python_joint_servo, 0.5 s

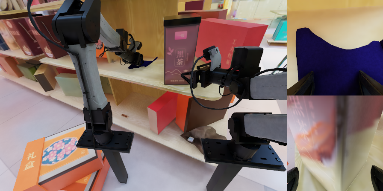R joints 4 44 8 24 -41 -8, 252 -101 66, 69 71 -16, 72 -70 -1, 98. L joints 0 101 63 -4 17 15, 479 183 22, 72 -28 -63, -38 -93 -2, 60. Camera -256 -3 319, 78 19 -59, 17 -98 -9
right.servo_j([0.069, 0.774, 0.141, 0.420, -0.719, -0.136])
right.gripper.move(0.098)
left.servo_j([0.000, 1.764, 1.108, -0.062, 0.292, 0.267])
left.gripper.move(0.060)

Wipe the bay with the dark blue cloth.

left.servo_j([0.076, 1.532, 0.828, -0.086, 0.347, 0.329])
